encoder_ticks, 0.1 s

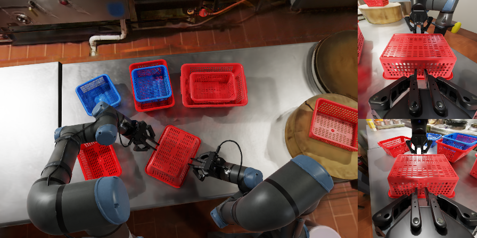R joints -57 -116 -153 45 114 -22, 381 -89 61, 33 70 -63, 90 -43 0, 22. L joints -81 -114 -111 -81 51 138, 459 77 52, -34 -69 -64, -90 44 0, 22. Camera 161 25 1255, 34 -5 -94, -2 -100 4
1396,729,306,2563,3345,1793,22,1132,751,790,1132,2625,3614,22

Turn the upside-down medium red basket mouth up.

1392,735,302,2560,3347,1790,22,1135,752,794,1127,2627,3618,22
